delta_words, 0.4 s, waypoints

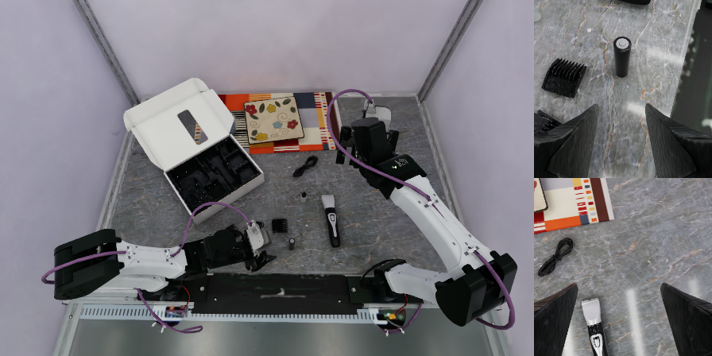R 235 714 484, 15 57 81, 99 -3 -16, 86. L -19 892 269, 88 36 30, 33 -2 -94, 47. Camera 944, -3 87 49, 100 3 0

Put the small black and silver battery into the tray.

R right 0 tipaway 0 L right 19 up 12 away 6 tipaway 3 tipright 7 open 1
